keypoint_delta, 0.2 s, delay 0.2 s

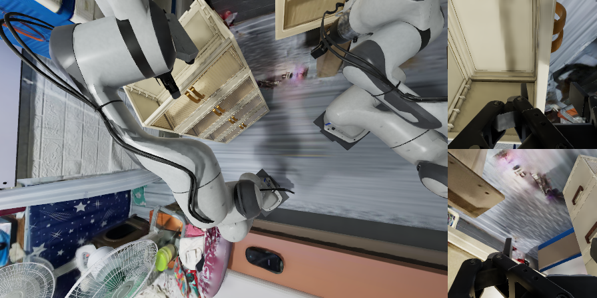R 113 689 431, -31 89 34, -72 1 -69, 88. L -376 435 230, -40 90 -15, 52 9 -85, 50. Camera 1372, -39 92 5, 92 39 0

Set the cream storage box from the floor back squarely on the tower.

L470474444503500491501502512
